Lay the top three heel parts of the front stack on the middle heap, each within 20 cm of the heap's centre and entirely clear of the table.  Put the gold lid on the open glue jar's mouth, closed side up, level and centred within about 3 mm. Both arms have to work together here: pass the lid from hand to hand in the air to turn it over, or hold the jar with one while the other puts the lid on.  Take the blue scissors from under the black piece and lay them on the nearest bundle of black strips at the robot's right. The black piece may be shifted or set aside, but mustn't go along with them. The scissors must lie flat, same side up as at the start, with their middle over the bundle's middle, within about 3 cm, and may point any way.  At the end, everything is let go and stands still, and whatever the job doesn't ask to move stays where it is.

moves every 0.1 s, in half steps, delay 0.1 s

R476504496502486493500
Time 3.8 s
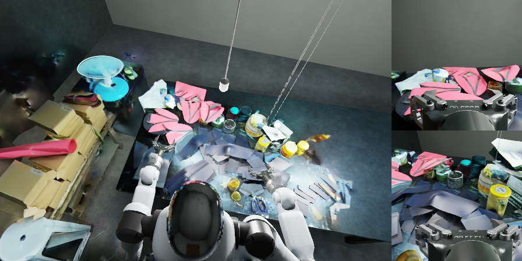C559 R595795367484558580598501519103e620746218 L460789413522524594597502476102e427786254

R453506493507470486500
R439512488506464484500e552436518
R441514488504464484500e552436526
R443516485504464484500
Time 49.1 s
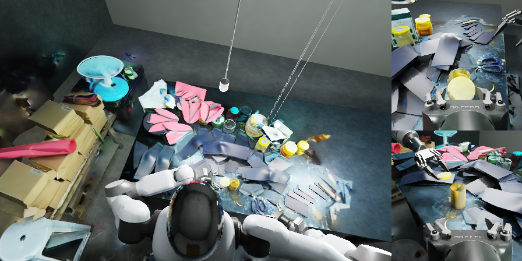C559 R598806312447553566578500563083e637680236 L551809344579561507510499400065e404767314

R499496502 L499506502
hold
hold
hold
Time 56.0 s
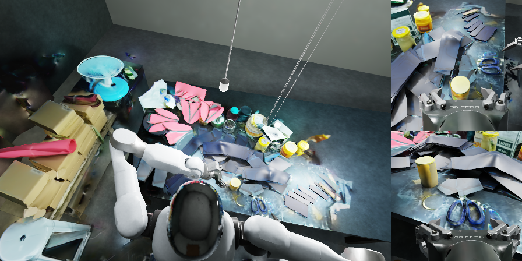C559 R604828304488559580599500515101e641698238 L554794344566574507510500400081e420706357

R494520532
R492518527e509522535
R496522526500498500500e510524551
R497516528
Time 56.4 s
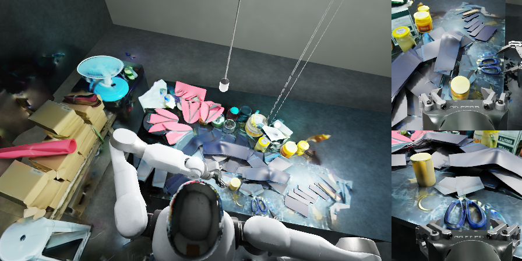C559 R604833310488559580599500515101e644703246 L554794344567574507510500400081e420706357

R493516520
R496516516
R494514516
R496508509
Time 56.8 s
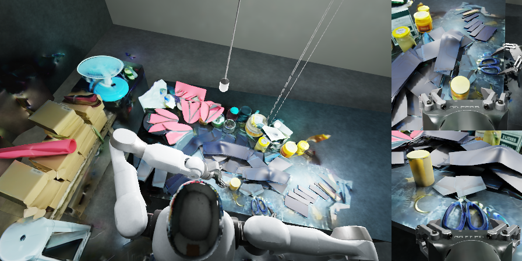C559 R603836314487560579599499516101e645706255 L554794344567574507510500400081e420706357

R498508507
R498510509
R497512511
R497512511
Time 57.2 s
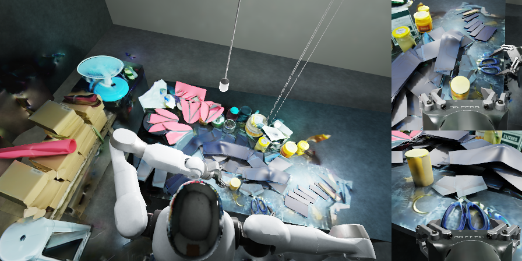C559 R603838316487559579599499516101e645708257 L554794344567574507510500400081e420706357

R496508509
R497504505
hold
R498500500500500500476
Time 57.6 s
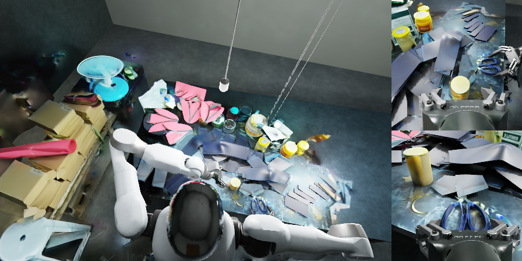C559 R603839317487559580599499516101e645710257 L554794344567574507510500400081e420706357

R496500501500500500476
R496500501500500500482
R496502501500500500487
R496502501500500500486
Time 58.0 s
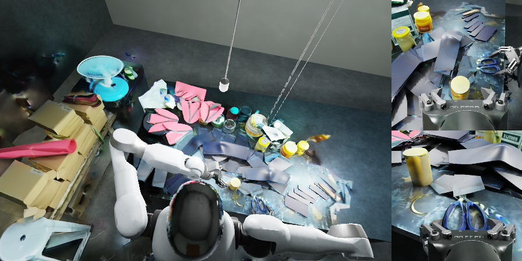C559 R603839317487559580599499516092e645710257 L554794344567574507510500400081e420706357

R498502499498500500486
hold
hold
hold
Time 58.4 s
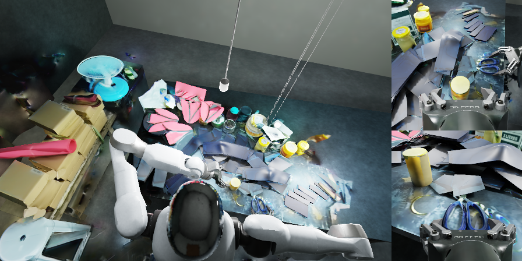C559 R603839317488559580599500516092e645710257 L554794344567574507510500400081e420706357

hold
R498478499485500498490
R500456500469500493490
R499442506466502494490
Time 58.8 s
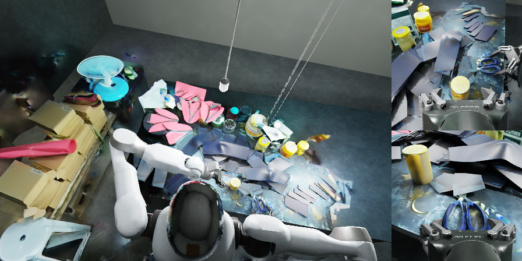C559 R603838316488566574599499517092e645705252 L554794344567574507510500400081e420706357

R497438521468502496490
R494440526470500497490
R494442526470500495490
R497462513478500495490
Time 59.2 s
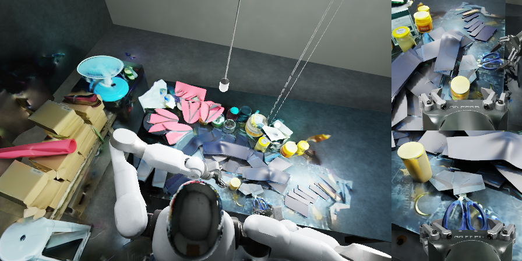C559 R603830315492585552599499516092e640690236 L554794344567574507510500400081e420706357

R495478503489500497490
R504496468494500499490
R508500451
R513504435e488460495
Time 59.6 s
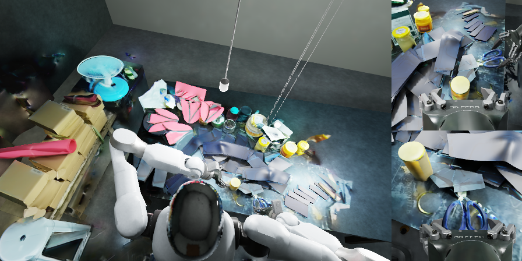C559 R603826313493589545599499517092e638687233 L554794344567574507510500400081e420706357

R512502439e490462500
R511500452
R507500471
R508484465
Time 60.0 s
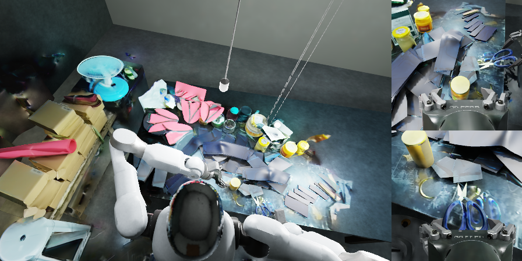C559 R605827302493589545599500516092e635680230 L554794344567574507510500400081e420706357

R510464456
R506472468
R500490490
R496498501
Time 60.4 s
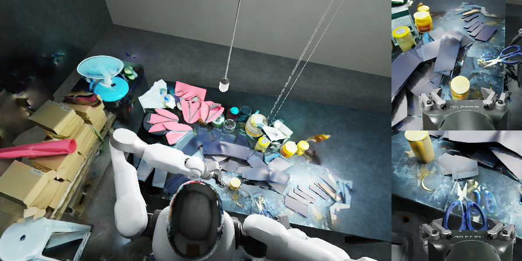C559 R607823296494589544599499516092e632674227 L554794344567574507510500400081e420706357

hold
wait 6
R532500503506496501490
R561500504511492503490
R588506497511492501490
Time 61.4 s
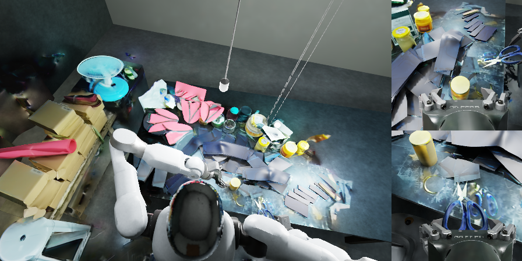C559 R608822297490587547598501519092e632674227 L554794344567574507510500400081e420706357

R591506500510492500490
R589504503513490501490
R585506504513490501490
R586508499511492501490e518518522
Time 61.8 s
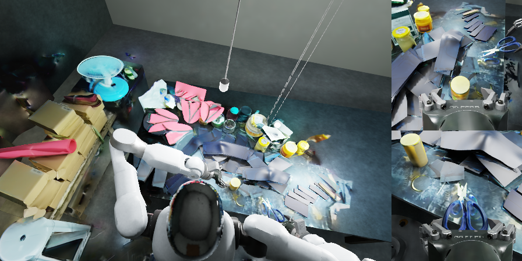C559 R623822298484582554597502526092e632675227 L554794344567574507510500400081e420706357

R584506500511490503490e521522528
R584508498511490501490
R588508499510492500490
R584508500511490501490
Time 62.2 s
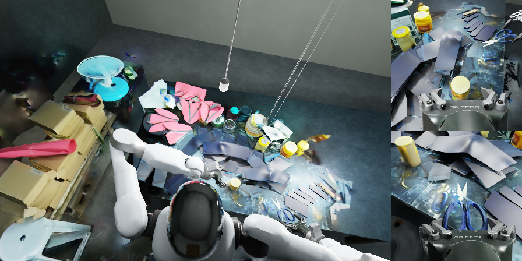C559 R637823298477577560594502533092e636680232 L554794344567574507510500400081e420706357

R585506502511490501490
R587508501511490501490
R585510504513490501490
R585512504513490501490
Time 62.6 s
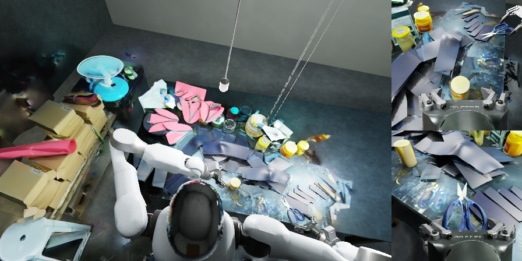C559 R652823299470570565592502540092e640689237 L554794344567574507510500400081e420706357

R573524513511490501490e514586515
R562530526510492500490
R543524533510494500490e500580492
R534524539508494500490e500578500
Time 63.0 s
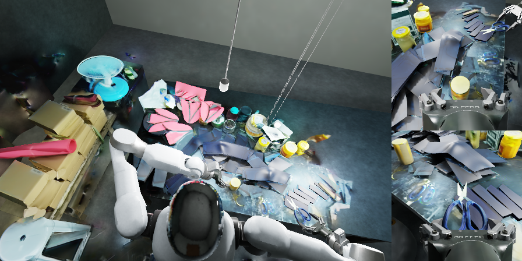C559 R662827300465565567589501545092e642702239 L554794344567574507510500400081e420706357

R527526541508494500490e493584487
R522524538508496500490e486586475
R518520533506498501490e481582472
R515512529506500501490
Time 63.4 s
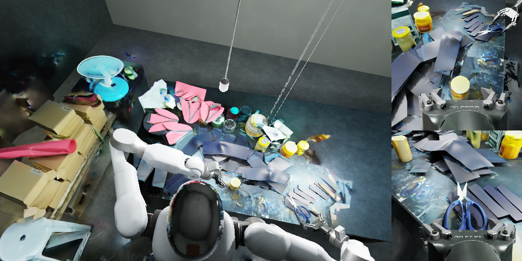C559 R665832305461563567587500549092e640715236 L554794344567574507510500400081e420706357

R515508519
R508512508
R505514503e481544480
R505514503e478548477
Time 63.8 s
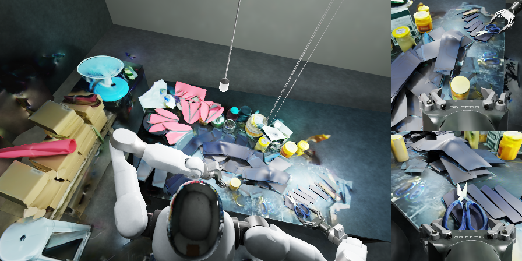C559 R666835307461562568586500550092e638724234 L554794344567574507510500400081e420706357

R511504512506504501490
R510498508
R506500501
R504500499500502500514
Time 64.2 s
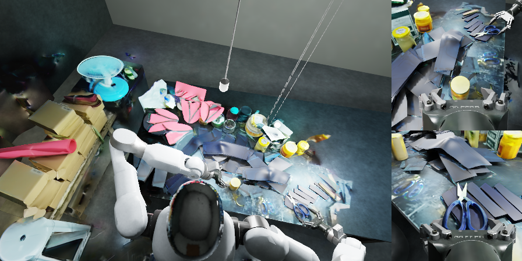C559 R667836308461561569587499550092e635730232 L554794344567574507510500400081e420706357

R502500501500502500511
R502500500500500500509
hold
hold
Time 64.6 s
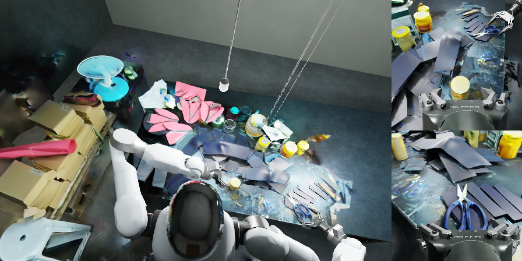C559 R667836308461561569587499549101e635730232 L554794344567574507510500400081e420706357

hold
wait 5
R501482498
R504466493
R514444480498502499500
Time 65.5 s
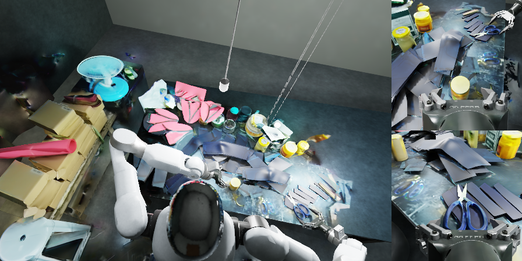C559 R668833307462561569587499549101e635726230 L554794344567574507510500400081e420706357

R518432471495504497500e496434458
R519426458491504496500e484436444
R521414462495508497500
R513448476
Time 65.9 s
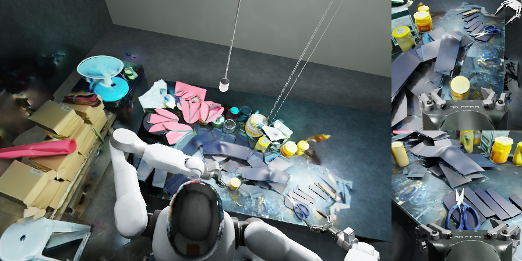C559 R672821300465564568589499546101e635717224 L554794344567574507510500400081e420706357

R501482494
R495498503
R497498503
hold
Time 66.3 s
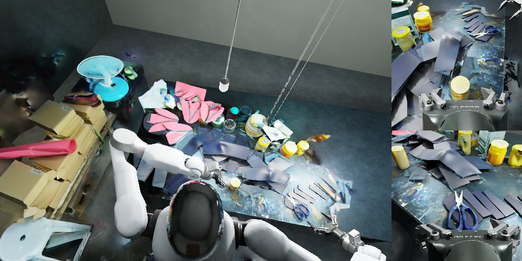C559 R673817298467565568590499544101e634712220 L554794344567574507510500400081e420706357

hold
hold
hold
hold
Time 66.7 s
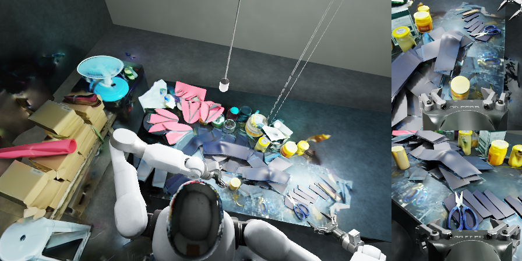C559 R673817298466565568590499545101e634712220 L554794344567574507510500400081e420706357

hold
hold
hold
hold
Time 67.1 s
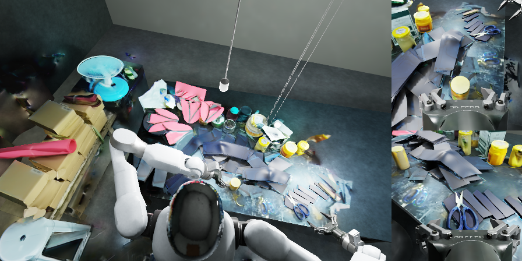C559 R673817298466565568589499545101e634712220 L554794344567574507510500400081e420706357

hold
hold
hold
hold
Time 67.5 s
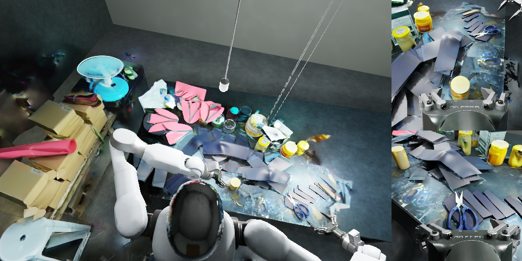C559 R673817298466565568589499545101e634712220 L554794344567574507510500400081e420706357

done
